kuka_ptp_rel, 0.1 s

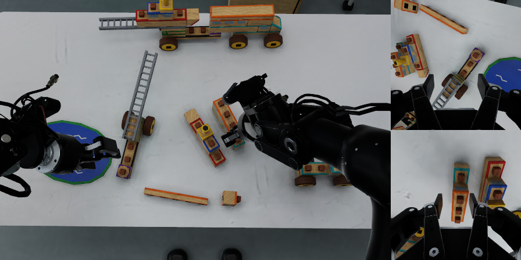R joints 109 -4 -49 75 -25 28 -10, 411 -92 101, 21 10 -97, -49 87 -1, 46. L joints -119 54 51 -102 1 -34 20, 323 213 185, 9 -42 -90, -25 87 -43, 66. Camera 166 21 1005, 26 0 -97, -1 -100 0

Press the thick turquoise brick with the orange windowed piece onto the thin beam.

R: PTP_REL {A1 -0.57, A2 0.34, A3 0.09, A4 -0.64, A5 0.63, A6 -0.21, A7 -0.34}
R: GRIP(46.9)
L: GRIP(66.8)
